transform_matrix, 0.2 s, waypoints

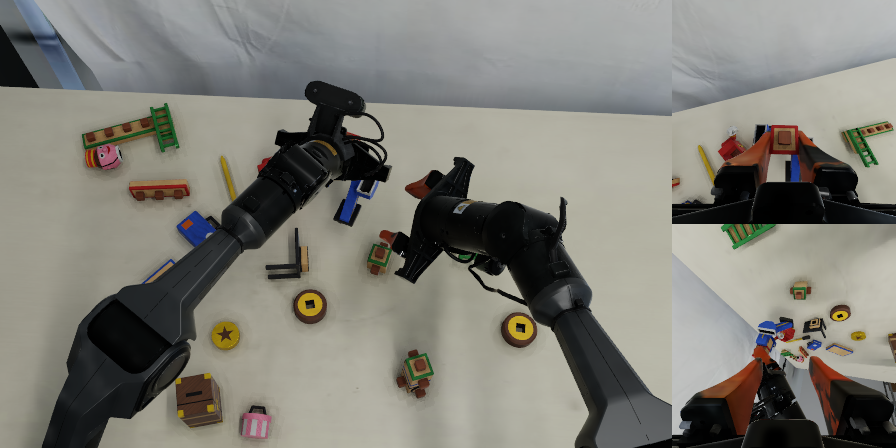R 396 -113 222, 48 47 -74, -86 44 -28, 63. L 529 -33 175, 65 -25 -72, -34 -94 1, 31. Camera -17 -42 989, 46 2 -89, 4 -100 0
right matrix: -0.195 -0.856 0.479 0.396 -0.767 0.437 0.470 -0.113 -0.611 -0.276 -0.742 0.222; gripper: 0.063
left matrix: 0.675 -0.344 0.653 0.529 -0.238 -0.939 -0.249 -0.033 0.699 0.012 -0.715 0.175; gripper: 0.031

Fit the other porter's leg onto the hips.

right matrix: -0.200 -0.844 0.498 0.398 -0.765 0.452 0.458 -0.119 -0.612 -0.289 -0.736 0.222; gripper: 0.064
left matrix: 0.667 -0.351 0.657 0.532 -0.242 -0.936 -0.254 -0.044 0.705 0.010 -0.709 0.160; gripper: 0.000
